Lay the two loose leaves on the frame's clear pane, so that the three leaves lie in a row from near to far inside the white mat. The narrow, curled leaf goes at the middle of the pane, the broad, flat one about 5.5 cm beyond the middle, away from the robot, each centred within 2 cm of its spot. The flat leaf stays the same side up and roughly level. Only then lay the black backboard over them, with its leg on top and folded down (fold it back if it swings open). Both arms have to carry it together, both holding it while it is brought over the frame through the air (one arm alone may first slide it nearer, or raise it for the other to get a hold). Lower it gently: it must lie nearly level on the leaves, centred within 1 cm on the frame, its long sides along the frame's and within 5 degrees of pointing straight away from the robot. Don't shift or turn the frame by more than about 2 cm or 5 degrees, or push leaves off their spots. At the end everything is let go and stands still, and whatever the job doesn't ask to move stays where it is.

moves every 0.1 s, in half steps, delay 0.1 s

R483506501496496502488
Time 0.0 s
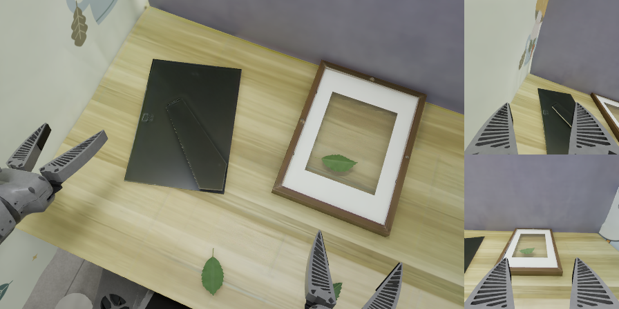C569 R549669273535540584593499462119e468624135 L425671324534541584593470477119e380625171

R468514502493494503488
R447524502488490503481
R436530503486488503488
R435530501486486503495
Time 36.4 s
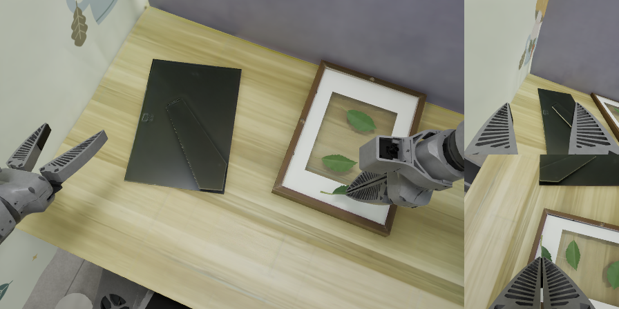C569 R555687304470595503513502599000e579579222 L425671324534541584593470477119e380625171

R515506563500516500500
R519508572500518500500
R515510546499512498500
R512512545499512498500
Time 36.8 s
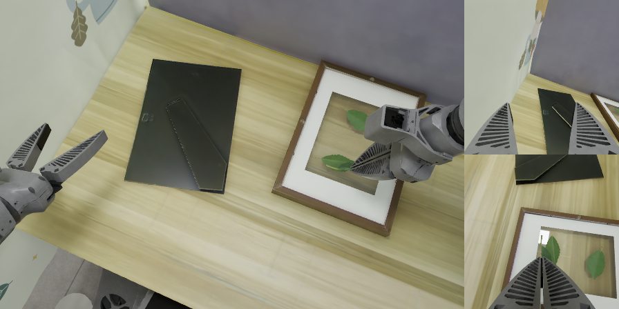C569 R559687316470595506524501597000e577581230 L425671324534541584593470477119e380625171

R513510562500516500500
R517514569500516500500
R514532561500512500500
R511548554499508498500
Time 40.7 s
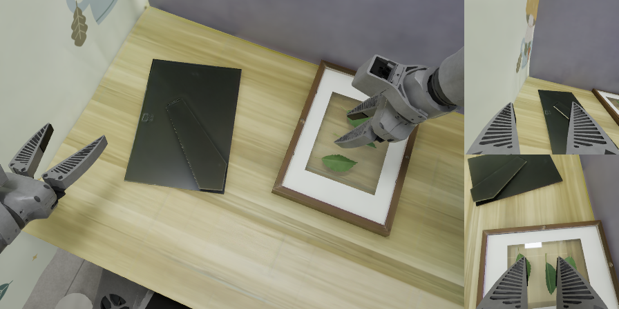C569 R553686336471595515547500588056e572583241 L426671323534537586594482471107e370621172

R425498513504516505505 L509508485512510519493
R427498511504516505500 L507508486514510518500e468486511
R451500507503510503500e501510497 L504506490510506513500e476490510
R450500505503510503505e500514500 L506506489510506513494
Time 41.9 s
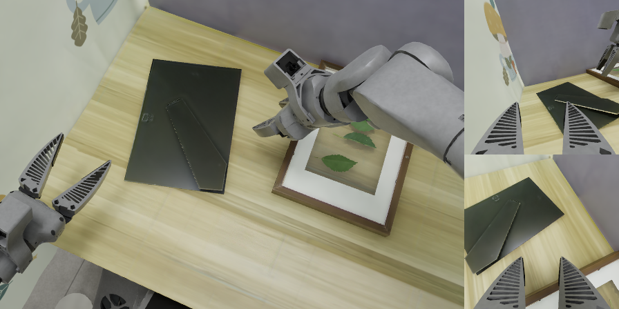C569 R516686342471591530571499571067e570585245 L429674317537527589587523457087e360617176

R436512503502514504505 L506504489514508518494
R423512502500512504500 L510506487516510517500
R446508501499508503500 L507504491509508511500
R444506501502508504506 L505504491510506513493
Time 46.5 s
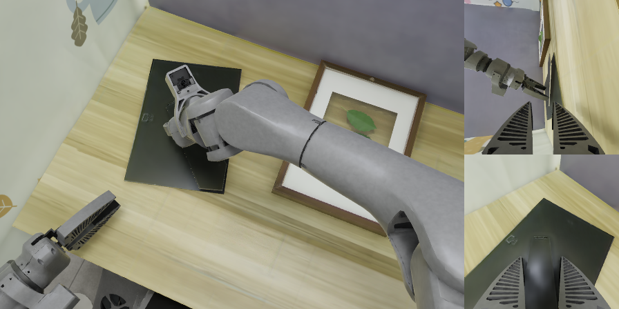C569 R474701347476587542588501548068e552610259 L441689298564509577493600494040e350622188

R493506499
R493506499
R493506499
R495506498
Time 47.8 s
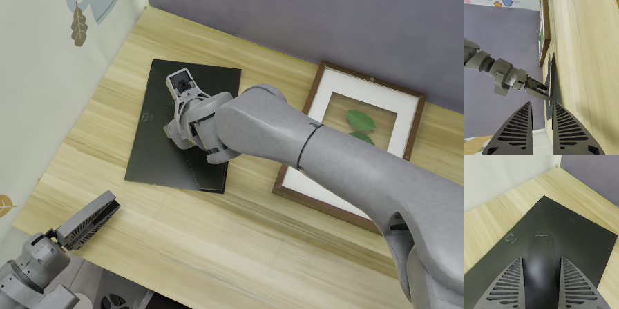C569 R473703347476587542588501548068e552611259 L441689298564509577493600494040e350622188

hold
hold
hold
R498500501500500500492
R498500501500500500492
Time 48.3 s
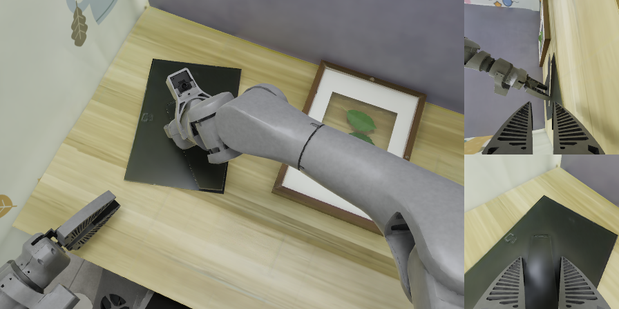C569 R473703347475587542587501548066e552611259 L441689298564509577493600494040e350622188

R498500501500500500460
R500500500500500500460
R499500498500500500460
R499500498500500500460
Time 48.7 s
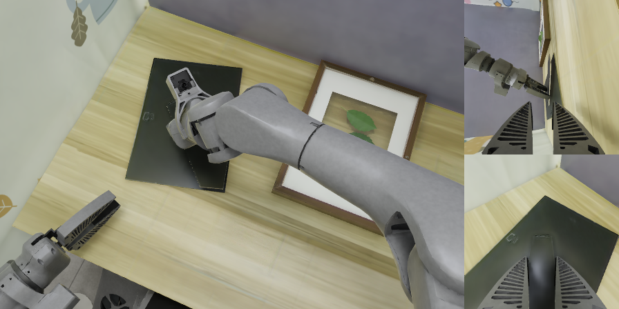C569 R473703347475587542587501548050e552610259 L441689298564509577493600494040e350622188

R499500498500500500460
R507492495500496500490
R514484492500494500490
R520458496500494500490
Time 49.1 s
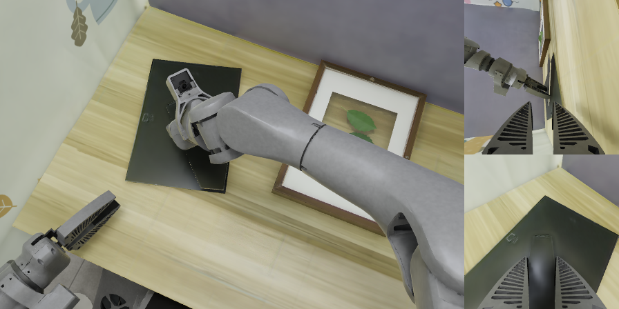C569 R474702346474587542586502550050e553608258 L441689298564509577493600494040e350622188

R520438496499494498490
R517424499502494499490
R516424498502494499490e518472492
R511452500e510488494
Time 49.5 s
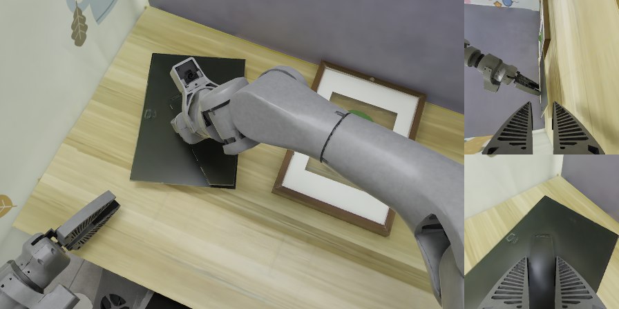C569 R477691345473587541585501553050e556603257 L441689298564509577493600494040e350622188

R507488497
hold
hold
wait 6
L510498513
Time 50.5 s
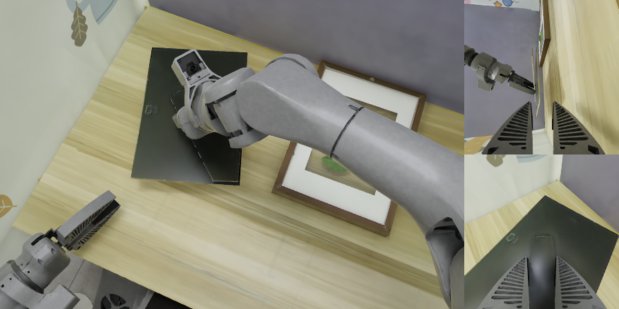C569 R478687345473587540584501554050e558602257 L441689298564509577493600494040e350622188

L521498526
L530494535501500497495
L530494537501500497495
L524494531501500497494
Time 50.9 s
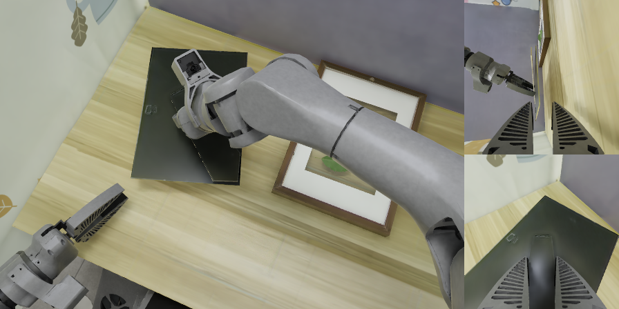C569 R478687345473587540584501554050e558602257 L446690303564510576492599494035e351626190

L520494527501500497494
L518498523499498498494
L517498519
L511496515
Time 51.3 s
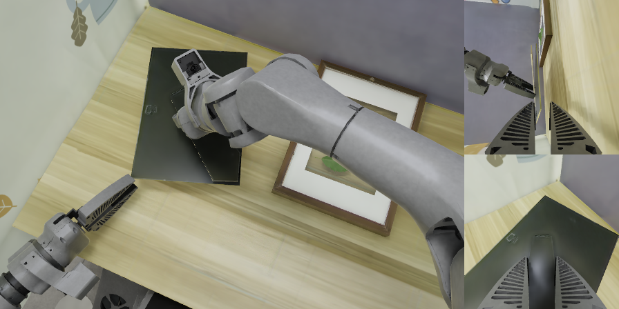C569 R478687345473587540584501554050e558602257 L449689307564510576492600494028e352630192

L507496512
L506498510
L508498510
L508500510
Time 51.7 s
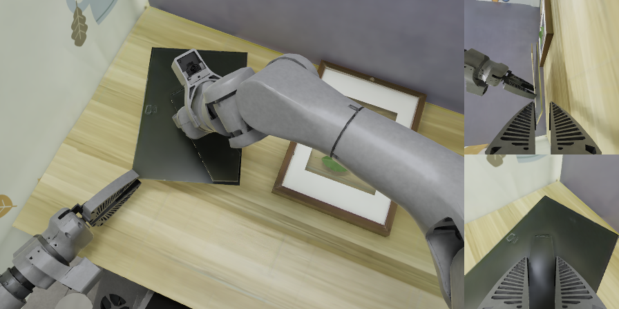C569 R478687345473587540584501554050e558602257 L450689309564509576492600494028e353632193

L506500510
L506500508
L504500505499500498495
L502500504499500498495
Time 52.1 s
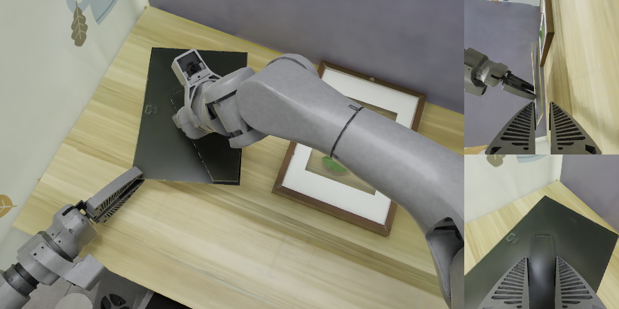C569 R478687345473587540584501554050e558602257 L452689311564509577492600494027e354633193

L501500502499500498494
L500500500499500498494
L500500500499500498494
L502500499499500498494
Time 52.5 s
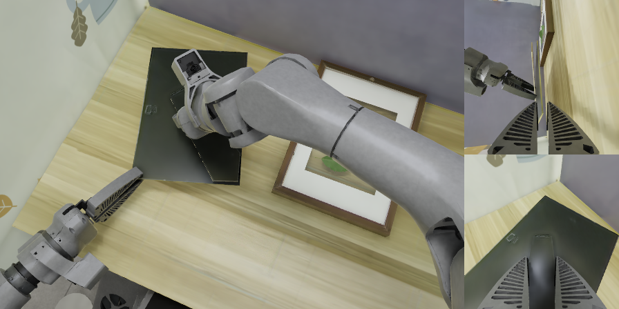C569 R478687345473587540584501554050e558602257 L452689311564509577493600494018e354633194

L502498499500500500494
L502498499500500500495
L502500499500500500495
L502498499500500500495
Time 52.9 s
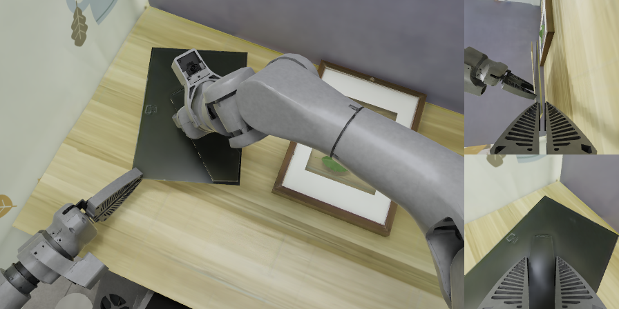C569 R478687345473587540584501554050e558602257 L452689311564509577493600494008e354634194

L502498499500500500495
L502498499500500500495
L502500499500500500495
L502500499500500500507
hold
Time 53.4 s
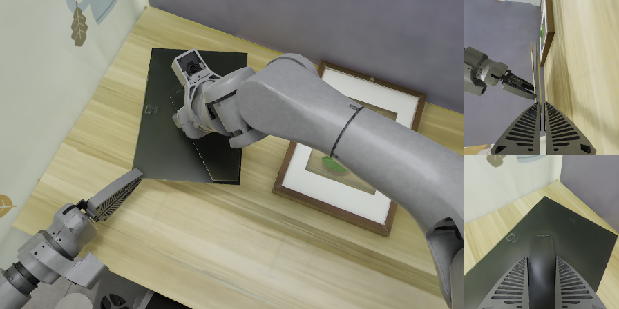C569 R478687345473587540584501554050e558602257 L452689311564509577493600494007e354634194

hold
hold
R503500501 L504500498
R506498500 L508500499
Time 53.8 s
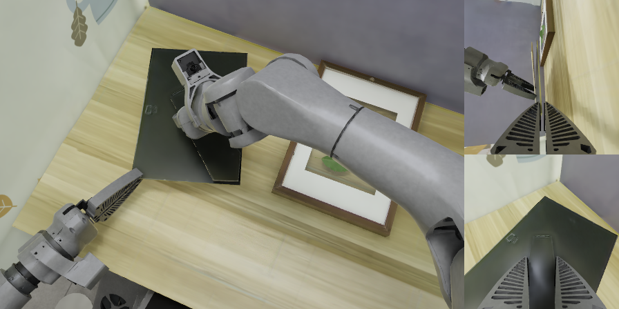C569 R478687345473587540584501554050e558602257 L452689311564509577493600494007e354634194

R523498499 L523498497
R538496497501502502490 L536498498500504500500
R556496494500506500490 L549498499500506500500
R569498493502508499490 L560498499501508502500
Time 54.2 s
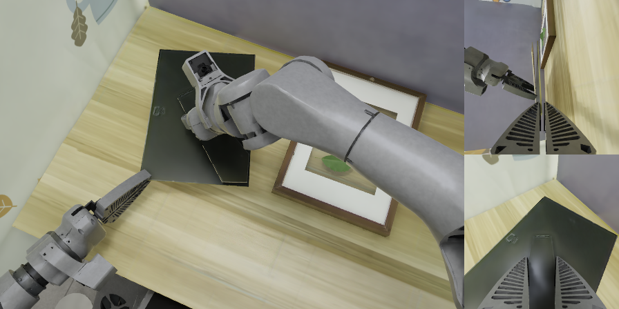C569 R484687344473587540585501553050e561602254 L457689310565509576493600493007e355636194

R546498496 L541498500
R549496497501506502490 L540498503502506499500
R561498496501508502490 L553500502502506499500
R560500495500508500490e522512465 L550502501503506501500
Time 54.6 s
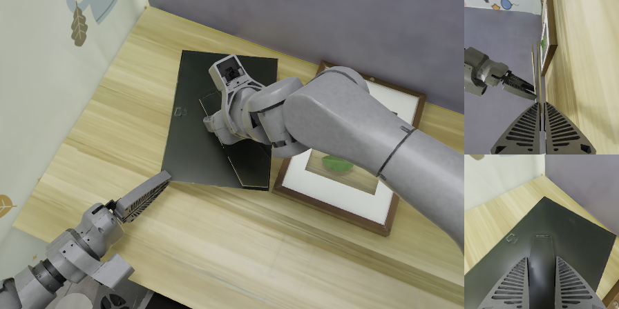C569 R495687342475587542587501550050e566601248 L467689310568509573493600494007e358640197

R560498495500508500490e522514463 L551500503501508502500
R568502491500508500490 L557504502501508502500
R560502493500508500490 L550504501500508500500
R560500493501508502490 L550502501500508500500
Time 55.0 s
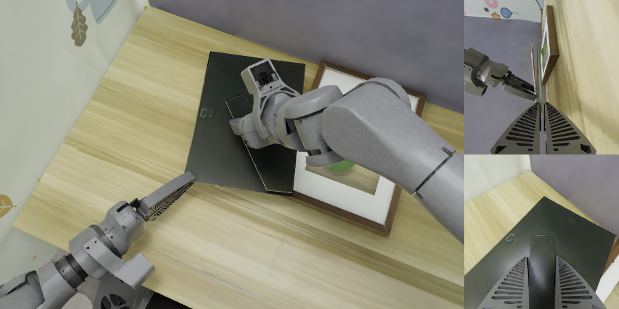C569 R508687341478587543589501545050e571603240 L478689310572509569493600495007e361645200

R568498491503508501490 L557502502500508500500
R560500493502508499490 L551502503503506501500
R560500495500508500490 L549502504503506501500
R567500494500508500490 L558502504500508500500
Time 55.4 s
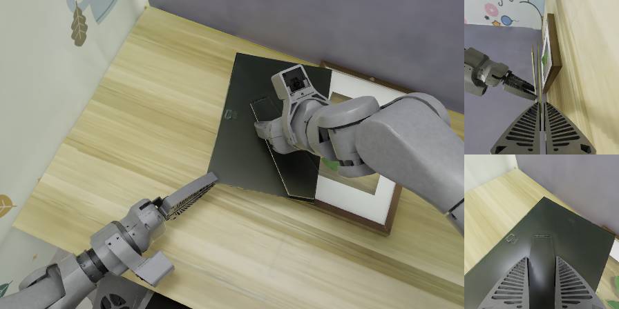C569 R520687339480587545591500540050e575602233 L489689310575508566493600496007e365650205

R560500495500508500490e510510468 L551502503500508500500
R562500492500508500490e510512468 L551502503501508502500
R571506488500508500490 L558506500501508502500
R563504489500508500490 L553504502501508502500
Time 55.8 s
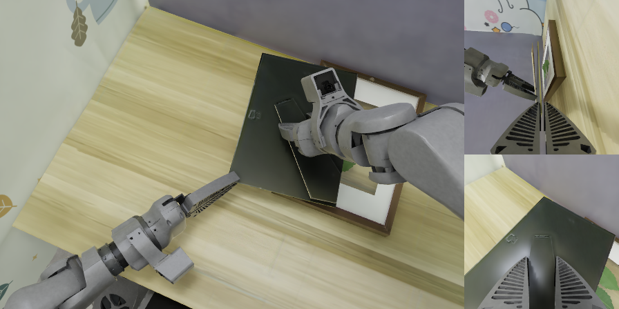C569 R532687338482587546593500536049e577603227 L500689310578508562493600496007e370655210

R564500493500508500490 L552502505500508500500
R570500493501508502490 L558502504502508499500
R560500493501508502490 L550502505503506501500
R554502495500508500490 L544504508501504502500
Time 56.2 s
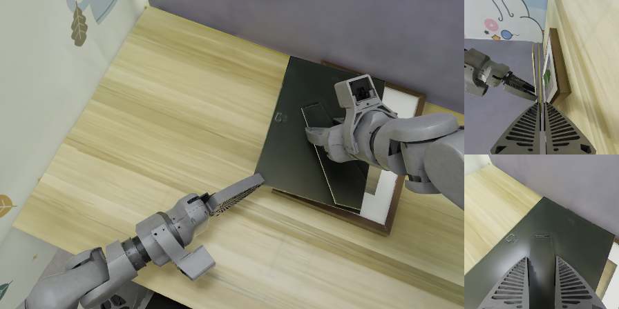C569 R545687336484587547595500531049e579603221 L511689309582508557493600497007e375659215

R549502497500506500490 L542506507501504502500
R544502497 L536506504500504500500
R529502497500504500490e501510487 L523506503
R525504498e500512489 L519508505
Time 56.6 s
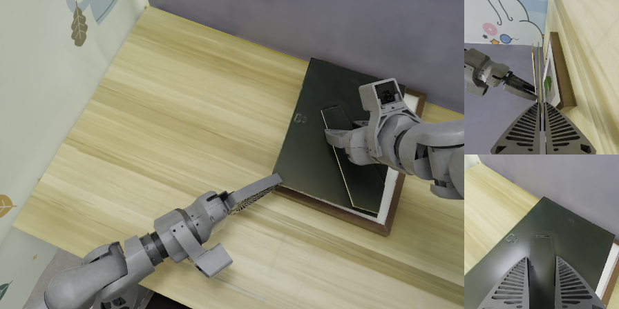C569 R554687335486587547596500528049e579603218 L519689310584508554493600497007e380662219

R524510495 L520512501501502502500
R522508495 L516508502
R517504499503502501490 L511506506
R515504500 L509506505
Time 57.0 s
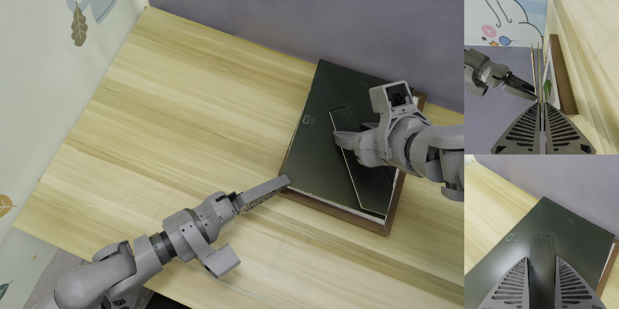C569 R558688334487587547596500527049e579604217 L523690309584508553493600497007e382663221

R509502501 L507506506
R509502501 L505506507
R509504501 L504506505
R509506501 L506508504501500502500
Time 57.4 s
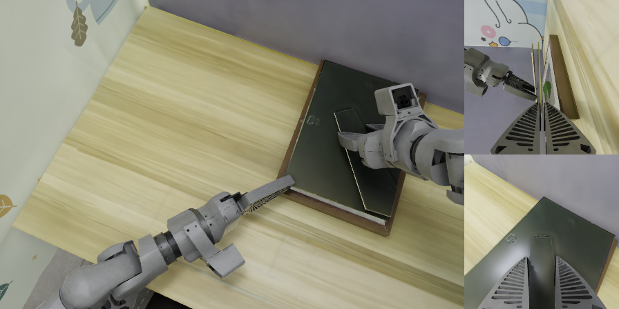C569 R560689334487587548597500526049e579604216 L525691309584508553493600497007e384664222

R509506501 L504508505
R504504500 L502506506
R503502501 L498504505
L498504505
